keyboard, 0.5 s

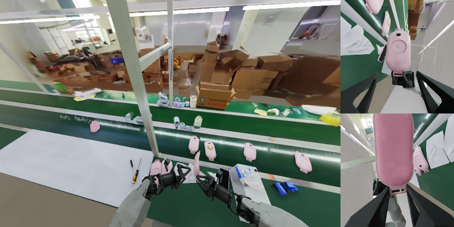R 143 624 149, -81 20 55, 6 96 -26, 38. L 79 614 172, 90 31 31, 26 -95 18, 89. Base. Camera 837, -1 67 75, 100 2 0

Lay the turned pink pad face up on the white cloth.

R> d2 r2 s11 k2 e2 j2 x19 L> d15 f1 s4 e1 l1
